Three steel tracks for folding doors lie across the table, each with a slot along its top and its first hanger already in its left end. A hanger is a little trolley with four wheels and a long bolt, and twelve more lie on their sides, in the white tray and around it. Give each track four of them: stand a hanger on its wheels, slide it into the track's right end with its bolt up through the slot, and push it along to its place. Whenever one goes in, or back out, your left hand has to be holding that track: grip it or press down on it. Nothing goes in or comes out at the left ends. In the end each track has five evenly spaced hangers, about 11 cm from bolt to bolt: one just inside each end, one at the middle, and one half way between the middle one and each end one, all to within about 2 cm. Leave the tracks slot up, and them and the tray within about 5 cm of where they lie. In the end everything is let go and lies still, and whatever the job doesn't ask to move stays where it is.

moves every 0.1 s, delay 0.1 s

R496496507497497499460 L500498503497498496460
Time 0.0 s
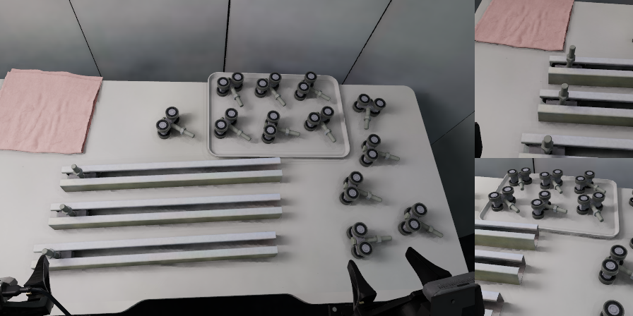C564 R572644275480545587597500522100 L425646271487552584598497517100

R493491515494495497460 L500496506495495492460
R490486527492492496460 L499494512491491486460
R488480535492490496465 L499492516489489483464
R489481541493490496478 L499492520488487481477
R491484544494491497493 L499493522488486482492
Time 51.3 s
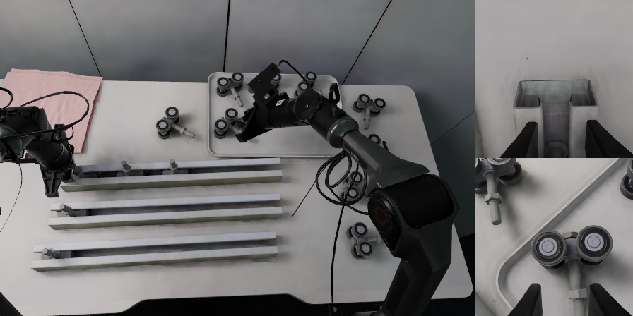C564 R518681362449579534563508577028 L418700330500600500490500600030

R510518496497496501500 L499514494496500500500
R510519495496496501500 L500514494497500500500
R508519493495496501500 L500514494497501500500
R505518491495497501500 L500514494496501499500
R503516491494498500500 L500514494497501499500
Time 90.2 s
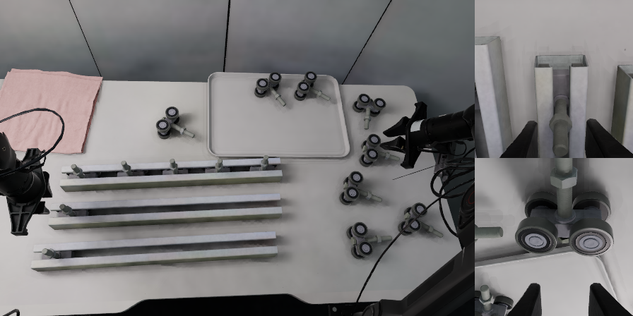C564 R607685353460588527465513407029 L416682305500600497491503600030

R503508495496506507500
R501508494496504507500
R498507494496502506500
R496507493497501505500
R495506494497501505500
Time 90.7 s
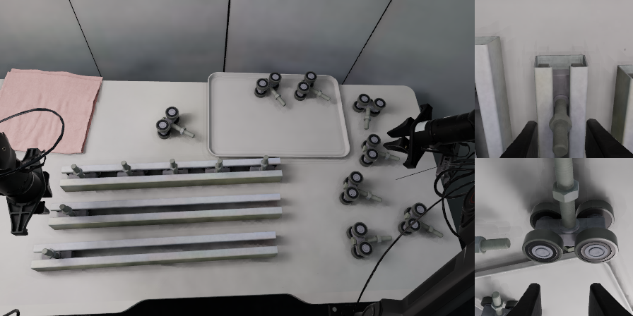C564 R609685353460587528460511409029 L416682305500600497491503600030

R495507494497501505500
R495507493497501505500
R496506494497500504500
R496505495498500503500
R498503497
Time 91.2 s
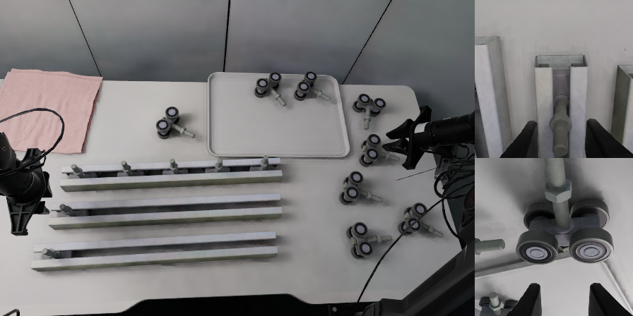C564 R608687352457586527459508409029 L416682305500600497491503600030

R499501498
hold
hold
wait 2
R508506500 L500509500499500500500
R516511499499499499500 L499517501499501500500
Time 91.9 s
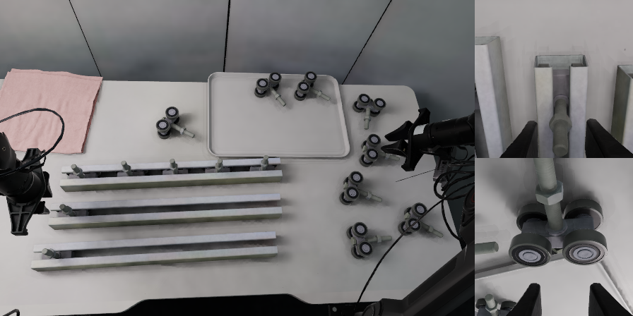C564 R608687351456586526459507409029 L416682305500600497491503600030

R523520499 L499527501
R527525500 L499535499
R519530501 L500536497
R509533504 L500533497
R502532507502499497500 L500524496
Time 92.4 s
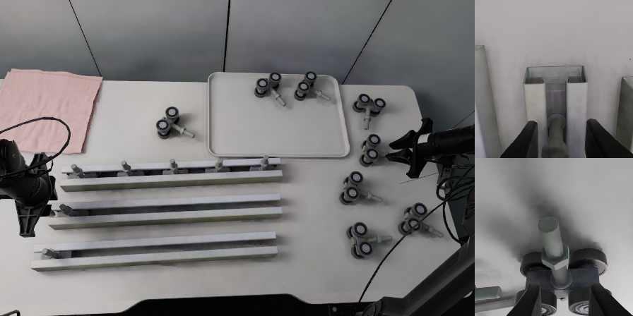C564 R615698350455586524459504409029 L416692307500600498492502600030

R498530508 L500516496
R497522507 L500510496
R497515506 L501507495
R497507505501500499470 L501506494
R498504504501500499470 L501506494
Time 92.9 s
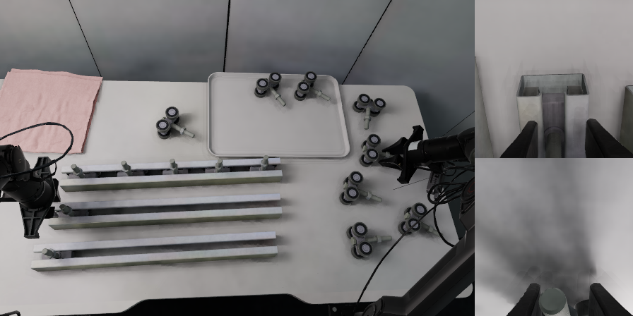C564 R615707351456586525458505409017 L416695307500600498492502600030

R499502503501499499483 L501506495
R499502503501499499483 L501505496
R498502503501499499483 L500503498
R498494503 L500504499
R499485503 L500506499
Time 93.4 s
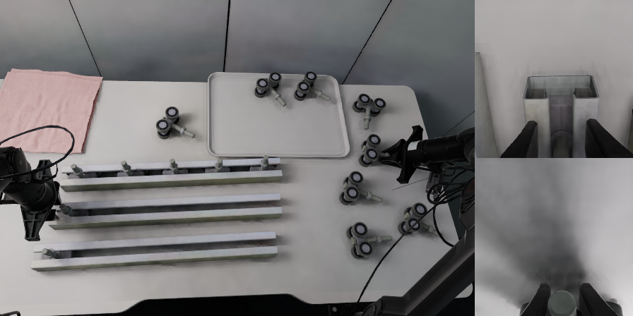C564 R615707351456586525459506409017 L416696306500600496492504600030

R496475502501495496490 L500509499
R493464501502490493490 L500511500
R491458500504484489490 L500511501
R491455500505481487490 L500510501
R492456499506479485490 L500509501
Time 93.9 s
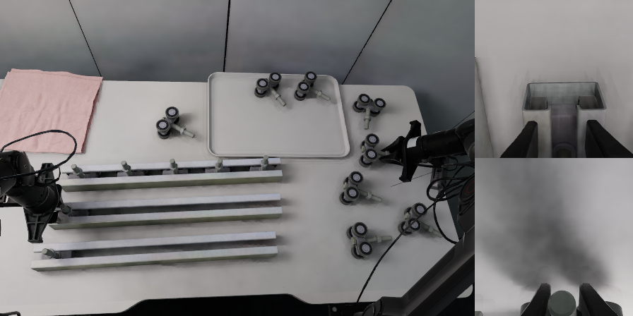C564 R612700350460590520473509404017 L416700305500600496492504600030

R492458498506479485490 L500511500
R488462497505478485490 L500511500
R484466495504478485490 L500512500
R474476492503478485490 L501511498
R468483490503478484490 L501511498
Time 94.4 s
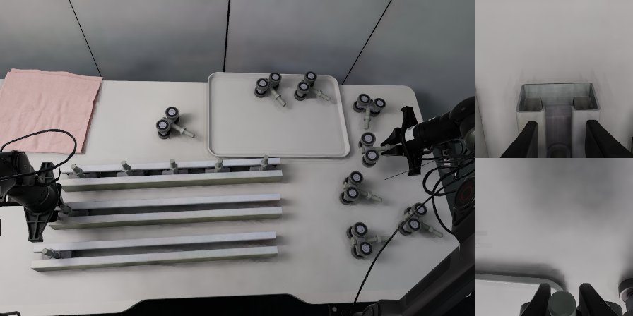C564 R606689348473595514506516401017 L416700306500600498492502600030

R466487490504479484490 L501511498
R467488492505479484490 L501511497
R470488493506478485490 L501511497
R471487494507478485490 L501511497
R473487493508478486490 L501511497
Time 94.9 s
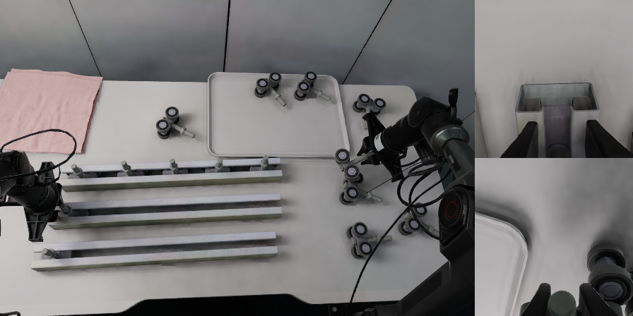C564 R590689341487599508540512409017 L416700306500600498492502600030

R474487493508478486490 L501511497
R475487493509477487490 L501511497
R475487493509477488490 L501511497
R476486493510477489490 L501511497
R476486493510477489490 L501511497
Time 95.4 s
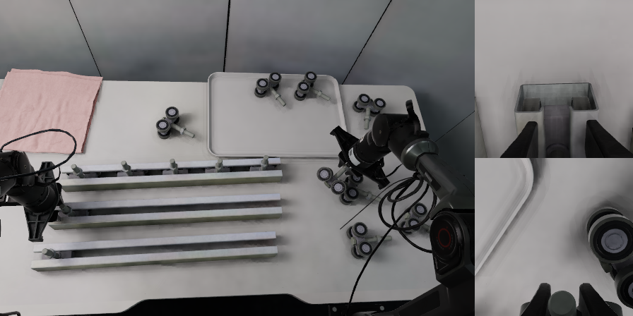C564 R578689334499599511568509427017 L416700307500600498492502600030

R476486492511476489490 L501511497
R477487492511476490490 L501511497
R477487493511475491490 L501511497
R477487493512475492490 L501511496
R480492497513476492490 L501511496
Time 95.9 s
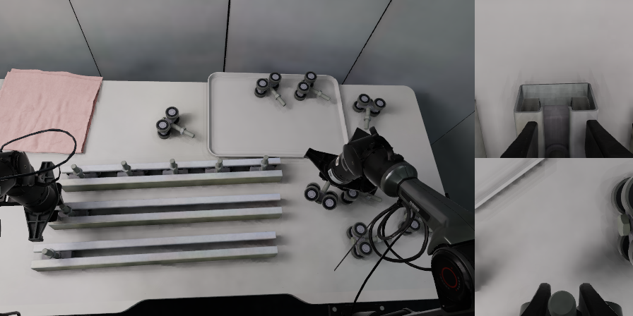C564 R568688326505598520589504455017 L416700307500600498492502600030

R482496500515476493490 L501511496
R482502502516476495490 L501511496
R481505503517477497490 L501511497
R482507504515481499490 L501511496
R483508505512485501490 L501511496
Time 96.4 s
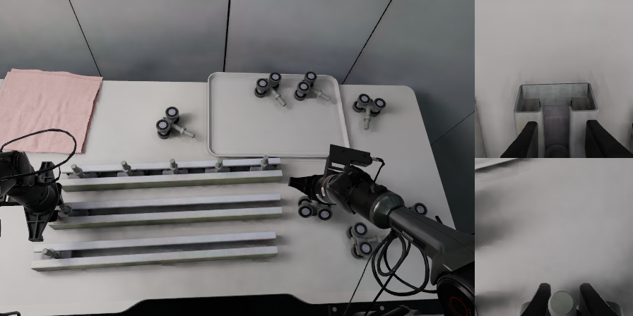C564 R563694322504593535599501487017 L416700307500600498492502600030

R487505508509491502490 L501511496
R491504509506495502490 L501511496
R495501502501499501523 L501511496
R497498496496500500523 L501511496
R497495488490501500517 L501511497
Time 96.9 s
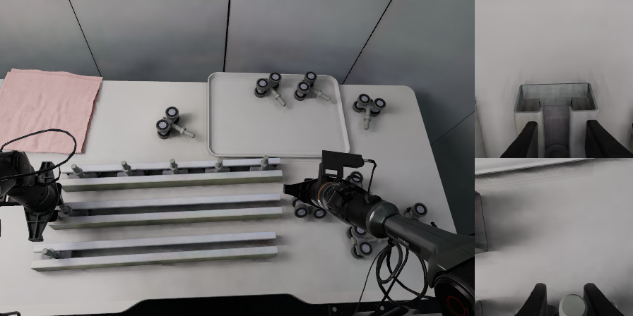C564 R560695323499591541600504493037 L416700307500600498492502600030

R497492485487502499500 L501511496
R496490485488502500500 L501511496
R497490491493501500500 L501511496
R497491494495500500500 L501511496
R497491496495500500500 L501511496
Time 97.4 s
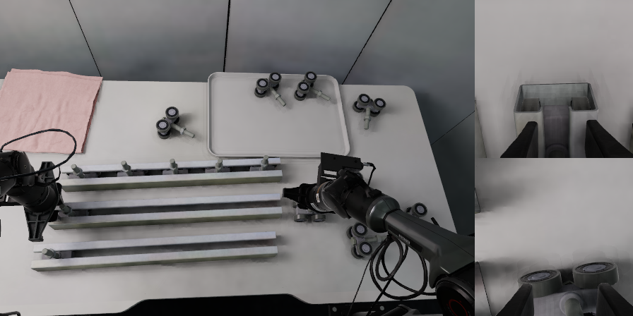C564 R560695316502597525599501489039 L416700307500600498492502600030

R497491495495500500500 L501511496
R497492495495501500500 L501511496
R497492494494501500500 L501511496
R498493497496500500500 L501511496
R498494498 L501511496
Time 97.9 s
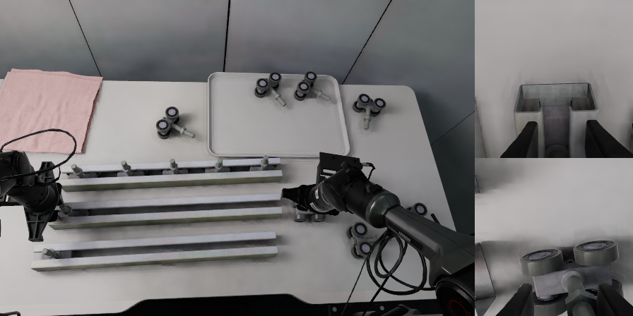C564 R559693313502599516599500487039 L416700307500600498492502600030

R498495499498500500500 L501511496
R498495501 L501511497
R499495503 L501511496
R499496503 L501511496
R499496503 L501511496
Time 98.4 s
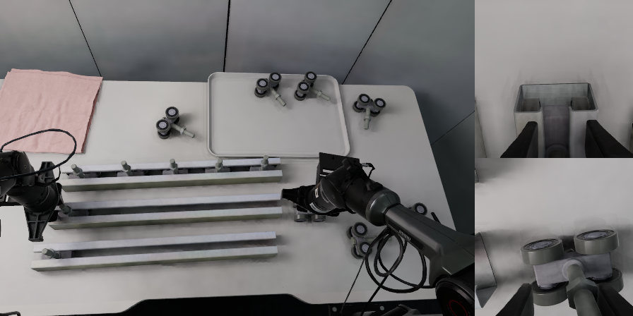C564 R559692312502599513599499487039 L416700307500600498492502600030

R499497503 L501511496
R499497503 L501511497
R500498502 L501511496
L501511496
L501511496
